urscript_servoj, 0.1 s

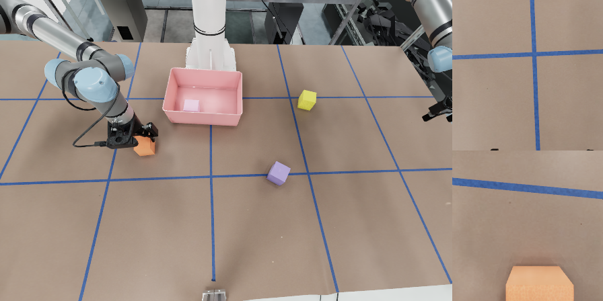R joints 39 -68 98 -83 115 55, 461 -274 56, 0 -1 -100, 10 -100 1, 88. L joints -85 -87 -94 -95 -135 -6, 476 798 197, -1 2 -100, -4 -100 -2, 87. Camera 801 8 698, -41 7 -91, 5 100 5
servoj([0.6767, -1.1842, 1.7112, -1.4498, 2.0147, 0.9593]) # right
rq_move(0) # right
servoj([-1.4825, -1.5136, -1.6477, -1.6567, -2.3569, -0.1029]) # left
rq_move(1) # left

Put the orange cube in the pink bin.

servoj([0.6740, -1.1792, 1.6982, -1.4397, 2.0135, 0.9613]) # right
